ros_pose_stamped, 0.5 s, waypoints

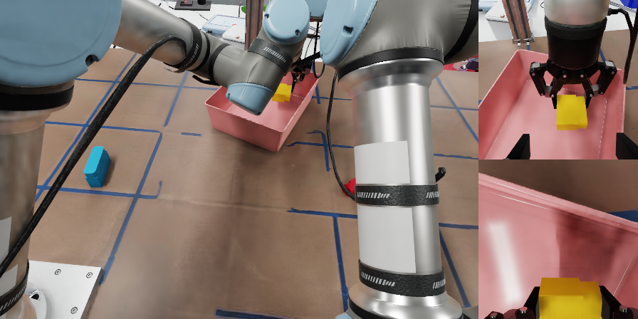R 732 -117 66, -17 2 -99, -10 -100 0, 56. L 622 -96 194, 70 -7 -71, -10 -100 0, 80. Camera -88 -40 611, 67 5 -74, 9 -100 2
right_pose: {position: {x: 0.7324, y: -0.1169, z: 0.0665}, orientation: {x: -0.995, y: 0.049, z: 0.086, w: 0.005}}
right_gripper: {position: 0.0560}
left_pose: {position: {x: 0.6221, y: -0.0960, z: 0.1935}, orientation: {x: 0.924, y: -0.047, z: 0.379, w: 0.017}}
left_gripper: {position: 0.0796}

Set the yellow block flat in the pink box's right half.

right_pose: {position: {x: 0.7316, y: -0.1183, z: 0.0269}, orientation: {x: -0.995, y: 0.049, z: 0.088, w: 0.004}}
right_gripper: {position: 0.0160}
left_pose: {position: {x: 0.6204, y: -0.0952, z: 0.1943}, orientation: {x: 0.924, y: -0.047, z: 0.378, w: 0.016}}
left_gripper: {position: 0.0803}
